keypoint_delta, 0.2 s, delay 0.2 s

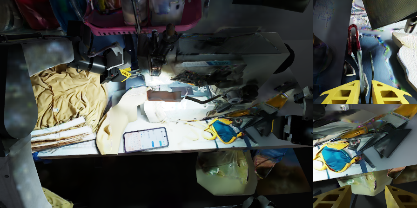R 372 446 188, 6 87 50, 99 0 -11, 37. L -87 486 405, 78 59 22, 9 25 -96, 12. Camera 639, 3 87 50, 100 -3 0

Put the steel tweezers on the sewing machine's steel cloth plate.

R500500500495500500504500499 L503528499503495495504500487
